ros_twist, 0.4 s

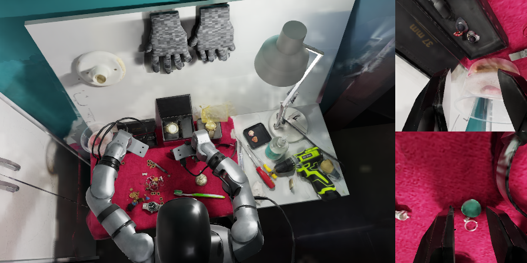R 330 -30 15, -5 15 -99, 98 21 -2, 29. L 403 231 84, 34 19 -92, -82 54 -19, 44. Camera 3 -24 1089, 38 -3 -93, -11 -99 -2

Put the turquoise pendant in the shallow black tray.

right_twist: {linear: {x: 0.001, y: 0.002, z: -0.006}, angular: {x: 0.00, y: -0.01, z: 0.01}}
right_gripper: {position: 0.010}
left_twist: {linear: {x: 0.000, y: 0.000, z: 0.000}, angular: {x: 0.00, y: 0.00, z: 0.00}}
left_gripper: {position: 0.045}
